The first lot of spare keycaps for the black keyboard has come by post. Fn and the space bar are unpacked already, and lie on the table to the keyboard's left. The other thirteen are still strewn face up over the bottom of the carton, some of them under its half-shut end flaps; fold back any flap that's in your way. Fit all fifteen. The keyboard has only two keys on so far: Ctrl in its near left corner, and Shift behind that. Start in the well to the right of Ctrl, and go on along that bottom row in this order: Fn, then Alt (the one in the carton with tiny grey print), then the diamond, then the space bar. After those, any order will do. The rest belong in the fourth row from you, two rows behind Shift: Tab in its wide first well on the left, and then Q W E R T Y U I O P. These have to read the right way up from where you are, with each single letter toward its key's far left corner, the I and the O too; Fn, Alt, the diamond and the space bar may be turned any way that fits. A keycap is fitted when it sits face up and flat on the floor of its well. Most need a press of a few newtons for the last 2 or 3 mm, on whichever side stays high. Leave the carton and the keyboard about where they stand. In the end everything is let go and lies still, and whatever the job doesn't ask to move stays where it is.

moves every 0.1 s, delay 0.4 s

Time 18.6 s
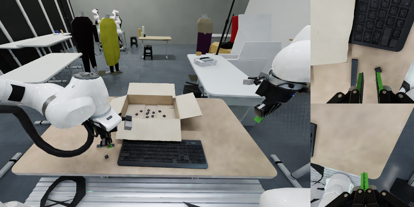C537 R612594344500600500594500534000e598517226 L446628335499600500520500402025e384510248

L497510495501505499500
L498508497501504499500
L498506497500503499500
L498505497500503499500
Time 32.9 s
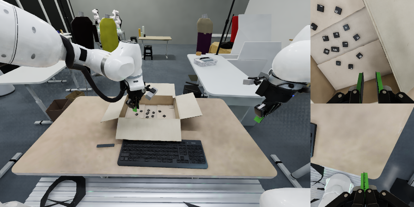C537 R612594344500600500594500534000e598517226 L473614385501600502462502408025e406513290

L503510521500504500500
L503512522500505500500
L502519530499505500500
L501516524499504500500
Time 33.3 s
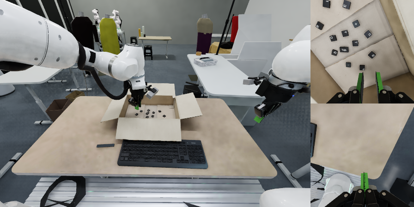C537 R612594344500600500594500534000e598517226 L474619395500600501456501410025e410518299

L502511514
L501511506
L501515507500501501500
L501514508
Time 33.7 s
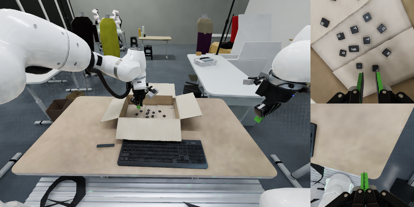C537 R612594344500600500594500534000e598517226 L475626405500600500449500414025e414523308

L500508506501501500500
L500505505
L500506504
L500507504500501500500
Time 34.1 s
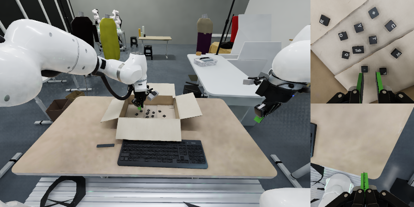C537 R612594344500600500594500534000e598517226 L476632408500600499448499415025e415527312

L500506504
L500505505
L500503503
L500501502
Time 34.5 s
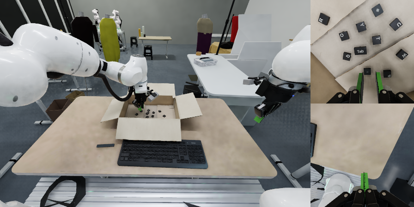C537 R612594344500600500594500534000e598517226 L476634409500600500447500415025e416528314

hold
hold
hold
hold
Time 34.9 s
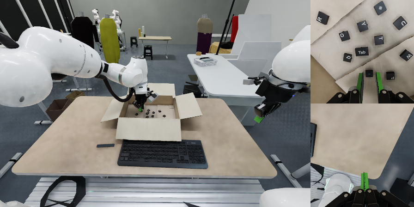C537 R612594344500600500594500534000e598517226 L476637410500600500447500415025e417530315

L499503501
L499506500
L500508500500501500500
L500508501
L500507501
L500506501
L500503500
hold
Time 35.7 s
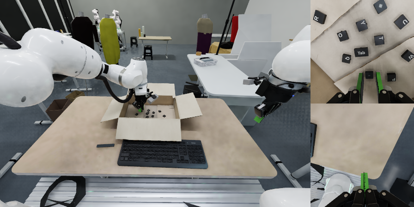C537 R612594344500600500594500534000e598517226 L476639411500600500446500416025e417530316

hold
hold
L500500500500501500475
L500500500500501500475
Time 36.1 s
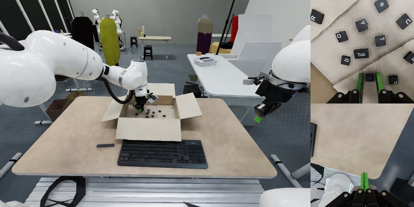C537 R612594344500600500594500534000e598517226 L476640411500600500446500416025e417531316

L500500500500500500478
L500500500500500500486
L500500500500500500486
L500500500500500500486
L500478496
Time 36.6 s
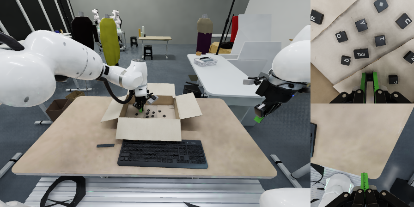C537 R612594344500600500594500534000e598517226 L476640411500600500445500416014e417531316

L500456492500499500490
L498449476500495500490
L498461463500493500490
L499476455500492500490
L499474455501492500490
L498478461501493499490
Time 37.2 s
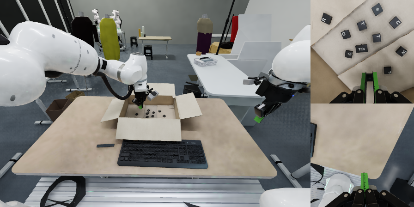C537 R612594344500600500594500534000e598517226 L476628409500600501447501415014e415526311

L497485464500494499490
L499491468500494499490
L500494467500494500490
L500497464501494500490
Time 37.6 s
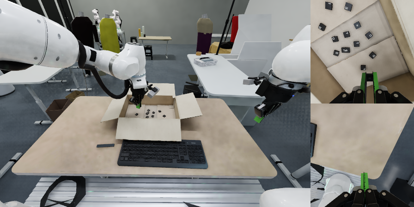C537 R612594344500600500594500534000e598517226 L475616391500600502457501410014e409516297

L498501464501494500490
L498505466501494499490
L499508466500494499490
L500510466500495499490
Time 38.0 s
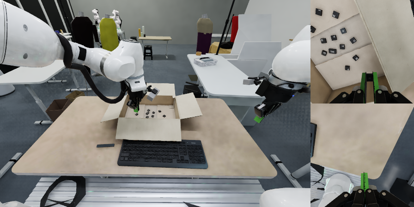C537 R612594344500600500594500534000e598517226 L474612377499600502465502406014e404511285

L500512467500495499490
L499513468501494499490
L499515468501494499490
L500515468501494499490
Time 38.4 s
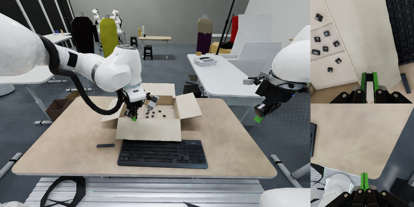C537 R612594344500600500594500534000e598517226 L473614363499600503474503404014e400509275

L500514468500494499490
L500514468500495499490
L500514468500495499490
L500515468501494499490
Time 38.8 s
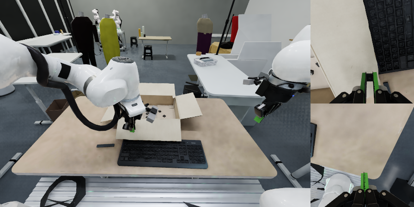C537 R612594344500600500594500534000e598517226 L472620349499600504482504402014e396508268

L500514472501495499490
L501509482500497499490
L501510490
L501512494500498499490
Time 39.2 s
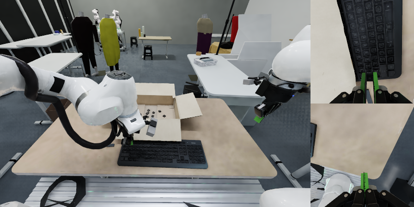C537 R612594344500600500594500534000e598517226 L471626335499600505490505401014e393508261

L501515493
L502512493
L502508496
L503507496499499500490
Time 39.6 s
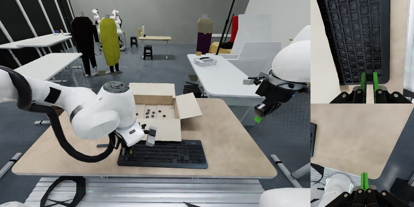C537 R612594344500600500594500534000e598517226 L471631329500600505494505400014e392508258

L502507497
L502506497500499499490
L501506497
L501506496
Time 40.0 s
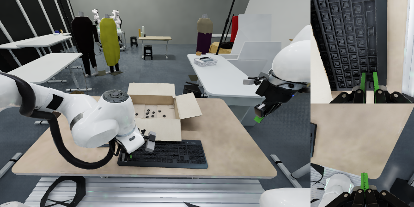C537 R612594344500600500594500534000e598517226 L471636326500600506495506400014e393508259

L502503498
L503500500
L502500500
hold
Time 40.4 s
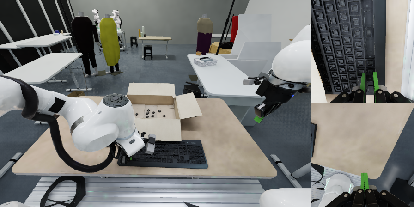C537 R612594344500600500594500534000e598517226 L470638325500600506496506400014e394508260

hold
hold
hold
hold
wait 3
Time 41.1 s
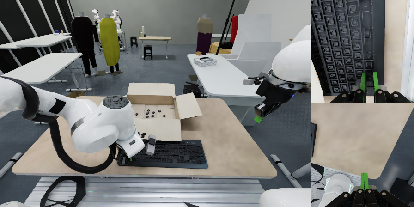C537 R612594344500600500594500534000e598517226 L471639325500600506496506400014e394508261

L500501500
L500502500
L500504501
L500505501
L500506501
L500504501
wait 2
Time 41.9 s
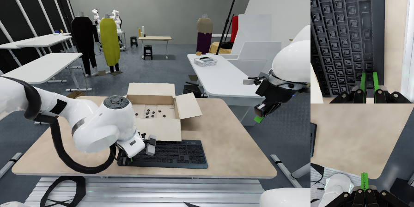C537 R612594344500600500594500534000e598517226 L471640325501600505496505400014e395508261

hold
L499498501501499501514
L499497501501499501508
L499494500500500500508
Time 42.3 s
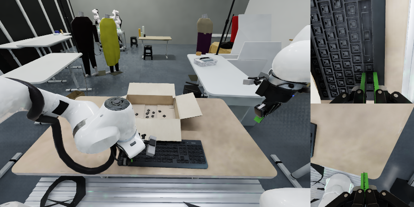C537 R612594344500600500594500534000e598517226 L471641325501600505496505400014e395508262

L499492500
L498495499
L499498499
hold
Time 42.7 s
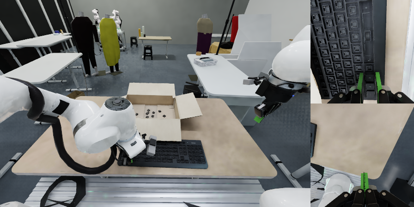C537 R612594344500600500594500534000e598517226 L471640325500600505497505400022e395508262

hold
hold
L499500500500500501478
L500501500500500501478
